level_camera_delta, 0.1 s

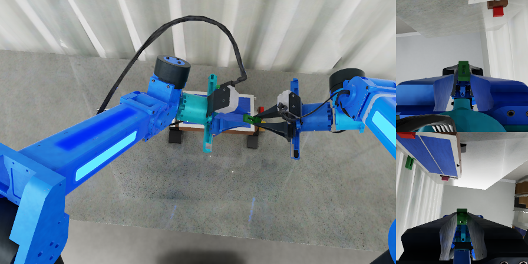R 136 515 240, -89 43 14, -9 12 -99, 15. L 96 502 240, 95 32 -4, 9 -12 99, 24. Camera 750, 0 92 38, 100 0 0

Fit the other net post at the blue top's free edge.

R500500500500500500485 L507503503501498501499
